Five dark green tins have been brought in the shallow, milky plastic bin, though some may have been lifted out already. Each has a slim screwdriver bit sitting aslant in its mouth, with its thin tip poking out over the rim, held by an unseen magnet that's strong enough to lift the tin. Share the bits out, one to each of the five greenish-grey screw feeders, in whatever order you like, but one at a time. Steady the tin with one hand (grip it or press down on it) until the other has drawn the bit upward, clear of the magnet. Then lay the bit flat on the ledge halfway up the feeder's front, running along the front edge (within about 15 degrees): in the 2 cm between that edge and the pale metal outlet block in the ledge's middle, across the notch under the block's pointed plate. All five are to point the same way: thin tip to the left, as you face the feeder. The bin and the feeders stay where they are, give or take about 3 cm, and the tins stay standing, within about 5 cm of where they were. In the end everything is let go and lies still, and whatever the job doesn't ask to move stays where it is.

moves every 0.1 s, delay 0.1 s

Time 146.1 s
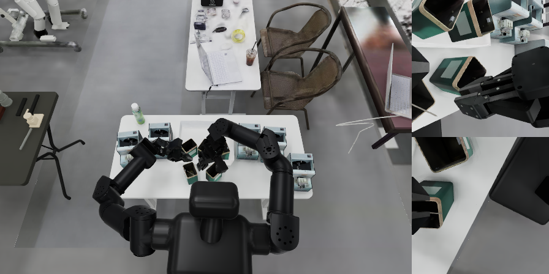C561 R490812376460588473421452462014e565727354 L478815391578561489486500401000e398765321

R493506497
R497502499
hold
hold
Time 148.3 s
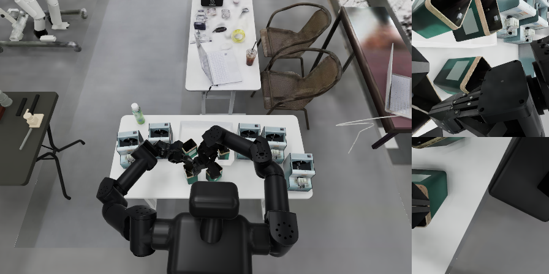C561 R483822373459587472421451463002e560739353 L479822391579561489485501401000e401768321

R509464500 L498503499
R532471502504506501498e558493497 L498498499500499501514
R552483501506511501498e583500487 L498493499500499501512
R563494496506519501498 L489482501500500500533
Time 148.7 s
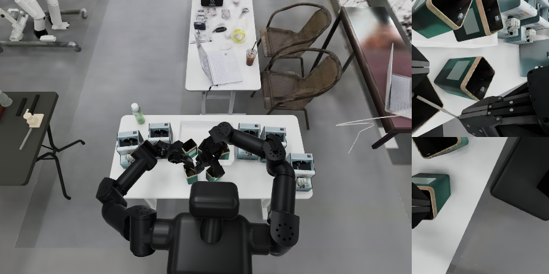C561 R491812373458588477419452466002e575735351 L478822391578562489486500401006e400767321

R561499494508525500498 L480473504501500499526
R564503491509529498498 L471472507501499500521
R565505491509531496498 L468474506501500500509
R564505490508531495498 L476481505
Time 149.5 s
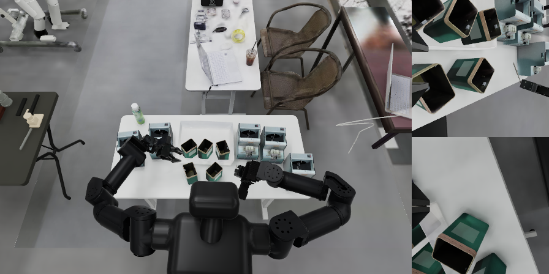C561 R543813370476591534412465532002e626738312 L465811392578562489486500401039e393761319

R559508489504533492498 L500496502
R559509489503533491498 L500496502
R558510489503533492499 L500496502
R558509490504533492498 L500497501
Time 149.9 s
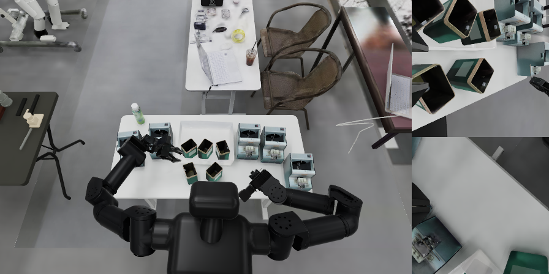C561 R568815367507589545434471569002e630739302 L465810393578562489486500401039e393761319

R558510490503534492499
R559511491504533493499
R560510493505533493499e495517497
R563512492505531494499e497515494
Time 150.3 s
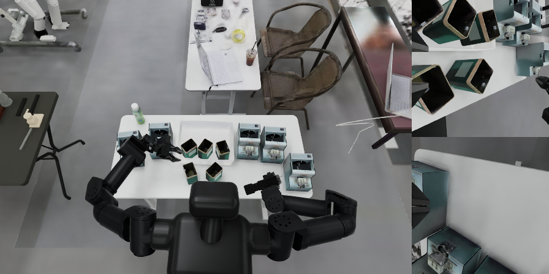C561 R592817363538583540471470591002e629743300 L465810393578561489486501401039e393761319

R563514494506529495499
R556515495504520496499
R545515499502510498499
R530512499501505498499
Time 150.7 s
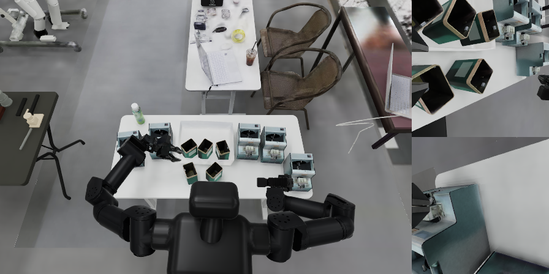C561 R615823360554579529501465594002e629746298 L465810393578561489486501401039e393760319

R518508500
R507506500e500504494
R503502500e500503494
R502501499
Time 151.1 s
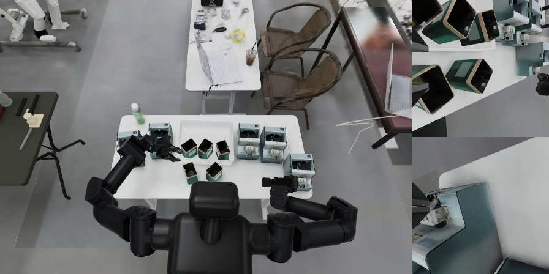C561 R621826360556578528503464593002e630746295 L465810393578561489486501401039e393760319

hold
hold
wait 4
R501504499
R501508499
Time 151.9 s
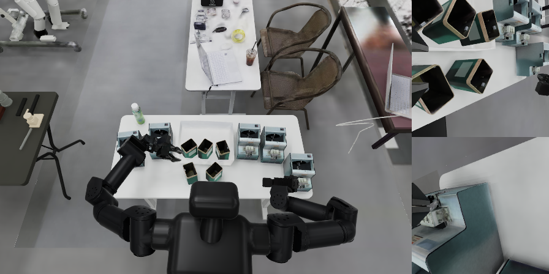C561 R621826360557577528503464593002e630747295 L465810393578561489486501401039e393760319

R503514500
R504518501
R504516501
R503512500
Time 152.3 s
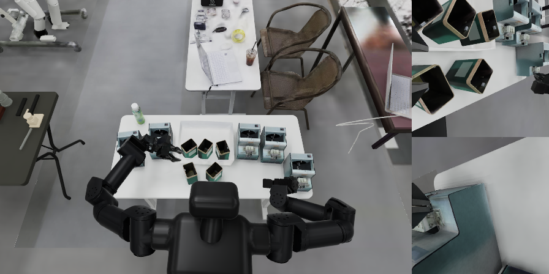C561 R623831360557577528503464593002e629749295 L465810393578561489486501401039e393760319

R502505500
Re499504495
R499501500500500501514e500504495
R500502498499501501508
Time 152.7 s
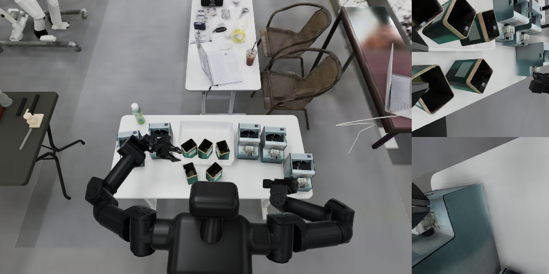C561 R623833361557577528503464593003e628750294 L465810393578561489486501401039e393760319

R500501499499500500505
hold
hold
hold
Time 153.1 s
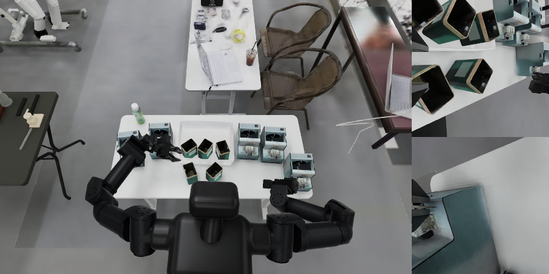C561 R623833360557578527503465594009e628750294 L465810393578561489486501401039e393760319

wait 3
R497496498
R494492497
R487481495501500500523
R483471493501500500523
R482468492500500501524
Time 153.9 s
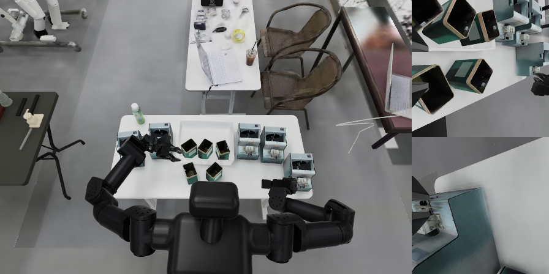C561 R620828359557578527503465594022e629750294 L465810393578561489486501401039e393760319

R484467493500500501512
R489475496501500500507e502497495
R493484499e501501494
R497495497
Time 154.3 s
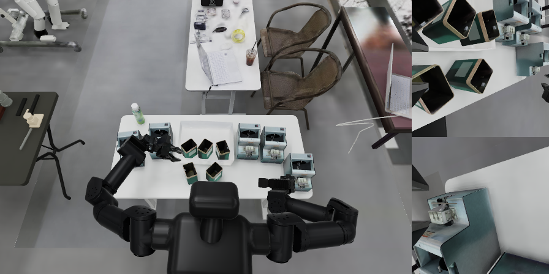C561 R614817357557578527503464593039e630747294 L465810393578561489486501401039e393760319

R498499499
hold
hold
hold
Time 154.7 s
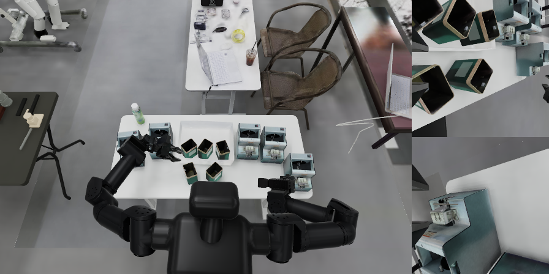C561 R613816356557578527504465593039e630747293 L465810393578561489486501401039e393760319

hold
hold
hold
hold
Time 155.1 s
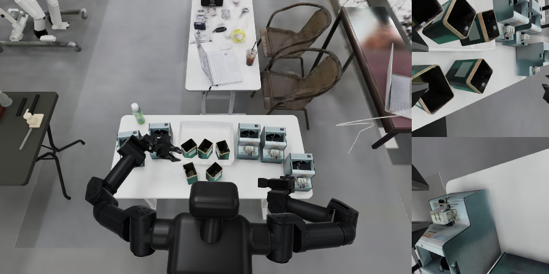C561 R613816356557578527504465593039e630747293 L465810393578561489486501401039e393760319

hold
hold
hold
hold
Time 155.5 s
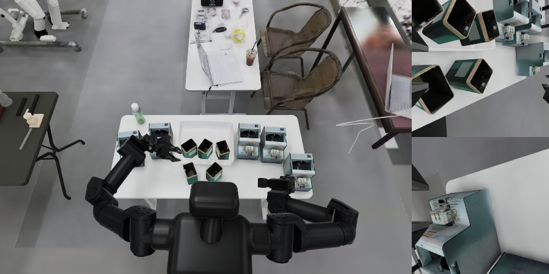C561 R613816356557578527504465593039e630747293 L465810393578561489486501401039e393760319

hold
hold
hold
hold
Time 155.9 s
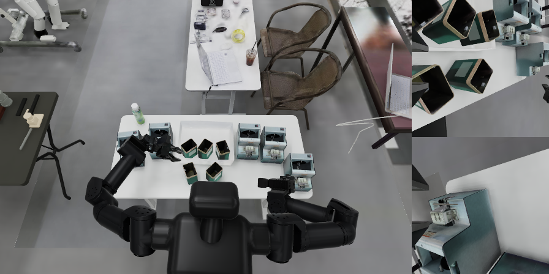C561 R613816356557578527504465593039e630747293 L465810393578561489486501401039e393760319

done
